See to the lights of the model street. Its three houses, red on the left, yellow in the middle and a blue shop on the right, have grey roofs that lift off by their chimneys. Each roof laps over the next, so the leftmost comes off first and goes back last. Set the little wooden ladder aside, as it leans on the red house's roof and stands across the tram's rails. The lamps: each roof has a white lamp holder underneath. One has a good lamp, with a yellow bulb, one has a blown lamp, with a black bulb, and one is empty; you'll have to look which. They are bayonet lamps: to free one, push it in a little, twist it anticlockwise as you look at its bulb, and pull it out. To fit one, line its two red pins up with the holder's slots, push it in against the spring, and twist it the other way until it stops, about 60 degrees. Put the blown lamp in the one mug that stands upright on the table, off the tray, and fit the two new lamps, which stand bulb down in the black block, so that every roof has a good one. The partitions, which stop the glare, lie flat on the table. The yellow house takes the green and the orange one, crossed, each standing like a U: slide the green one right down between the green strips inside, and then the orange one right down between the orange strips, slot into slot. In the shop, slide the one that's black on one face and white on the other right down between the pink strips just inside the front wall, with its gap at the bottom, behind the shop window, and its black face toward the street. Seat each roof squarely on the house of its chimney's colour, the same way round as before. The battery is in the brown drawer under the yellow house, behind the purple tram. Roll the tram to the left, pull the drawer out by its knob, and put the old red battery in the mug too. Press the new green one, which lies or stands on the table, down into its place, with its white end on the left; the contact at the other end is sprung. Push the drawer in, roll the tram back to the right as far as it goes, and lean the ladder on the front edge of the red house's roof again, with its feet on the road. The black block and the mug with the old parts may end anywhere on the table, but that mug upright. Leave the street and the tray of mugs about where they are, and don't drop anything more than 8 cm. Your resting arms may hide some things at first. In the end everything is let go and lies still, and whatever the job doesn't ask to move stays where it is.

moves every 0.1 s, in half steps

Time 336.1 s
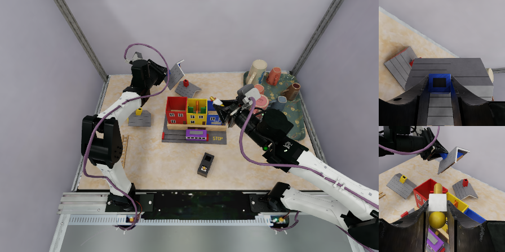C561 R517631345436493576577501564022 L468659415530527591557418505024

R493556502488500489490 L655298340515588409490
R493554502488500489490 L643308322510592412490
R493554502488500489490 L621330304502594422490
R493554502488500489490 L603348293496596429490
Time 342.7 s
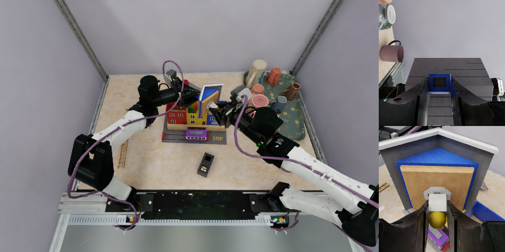C561 R515640348432500573573506568022 L507641362594504533502400505024

L528500470498510499490
L529500468498510499490
L520500478498508499490
L507500487498506499490
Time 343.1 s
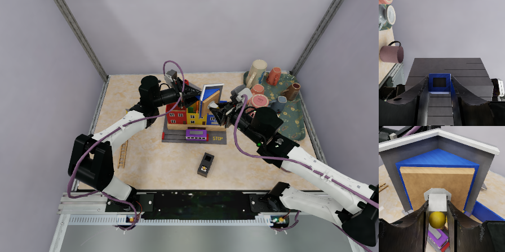C561 R515641349433500574574506567022 L507641362594504533502400505024

L508500486498506499490
L508500486498506499490
L508500486498506499490
L508500484498506499490
L508500484498506499490
L510500484498506499490
L510500486498506499490
L508500484498506499490
L508500484498506499490
L508500484498506499490
L508500484498506499490
L508500484498506499490
L508500486498506499490
R499498498482498520490 L508500486498506499490
R499494498467496539490 L508500486498506499490
R497488495449494563490 L508500486498506499490
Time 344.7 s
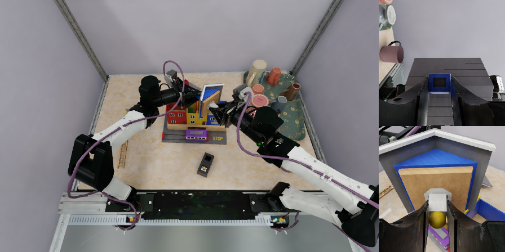C561 R515641349433501574573517566022 L507641362594504533502400505024

R495480495436492579490 L508500486500506500490
R495474495430494587490 L507498487
R495466495431494592490 L507498487
R495466497431496590490 L507498487
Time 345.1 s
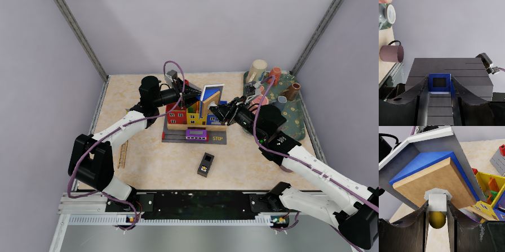C561 R516641348433501574562556555022 L508642362594504533503400505024

R497466497434496588490 L507498489
R499468498443496576490 L507498489
R498470499454498565490 L507498489
R498472499472498546490 L507498489
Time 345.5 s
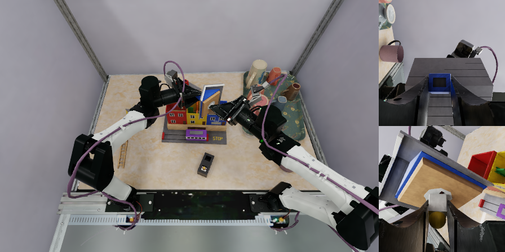C561 R516641349434502575536589529022 L508641362594504533502400505024

R498474499486500531490 L507498489
R496486499491500518490 L505498489
R492496498489502512490 L504498491
R492494498491502512490 L504496491
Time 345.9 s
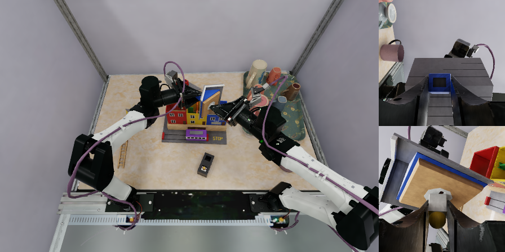C561 R516641348434503575533591526022 L508642362594505533503400507024

R496492501491504510490 L504494491
R496492501491502510490 L504494491
R496492501493502511490 L504494491
R496492501493502511490 L504494491
R496492501493502511490 L504494491
R496492501493502511490 L504494491
R496490501493502511490 L504494491
R496492499493502511490 L504494491
R496492501493502511490 L504494491
R496492501493502511490 L504494491
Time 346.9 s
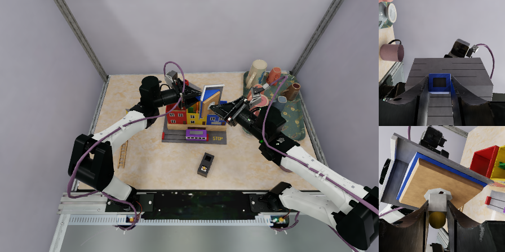C561 R516641348434503575532591525022 L508642362594505533503400507024

R496492501494502509490 L504494491
R496492501494502509490 L504494491
R496492501494502509521 L504494491
R496492501494502509521 L504494491
R496492501494502509520 L504494491
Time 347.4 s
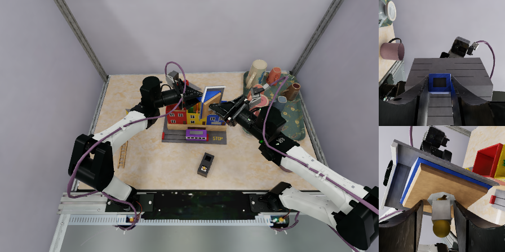C561 R515641348434502575528593523040 L508642361595505531503400506024

R498496501 L498494499
R499500502 L498494499
L498494499
L498496499
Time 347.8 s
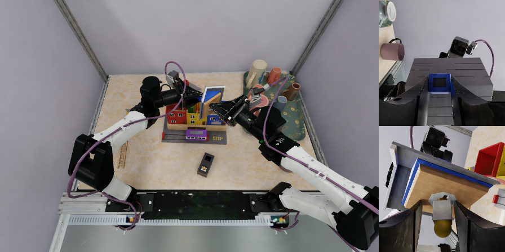C561 R515640348434502575527594521041 L508642361595505531503400505024

L498496499
R499504502 L498496499
R509494488 L498496499
R521486474504500499500 L498496499
R539494452503498497500 L497498503498498499490
R553504437502496494500 L495504513498494501490
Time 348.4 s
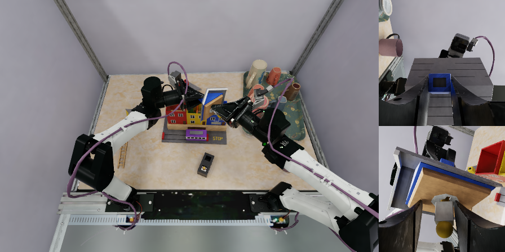C561 R518638344434500575525594522042 L511641357597503525502400504024

R567522426502498486500 L503542550497472518490
R571534423502498478500 L513578592497450534490
R578540454510506453500 L524594630515426555490
R579538483518510430500 L527598668532406574490
